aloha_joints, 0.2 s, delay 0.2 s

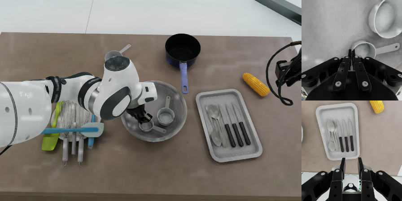R joints 12 -21 -8 -120 -4 100 2, 449 -386 314, 0 0 -100, 7 -100 0, 27. L joints -13 14 -28 -124 -5 138 0, 426 43 30, -12 -15 -98, -54 -82 19, 4. Camera 143 -4 790, 45 1 -89, 3 -100 0
[-0.233, 0.244, -0.492, -2.173, -0.086, 2.412, -0.003, 0.05, 0.207, -0.368, -0.147, -2.096, -0.063, 1.742, 0.028, 0.31]

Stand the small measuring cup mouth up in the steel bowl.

[-0.253, 0.236, -0.476, -2.200, -0.031, 2.449, -0.059, 0.27, 0.207, -0.368, -0.147, -2.096, -0.063, 1.742, 0.028, 0.31]
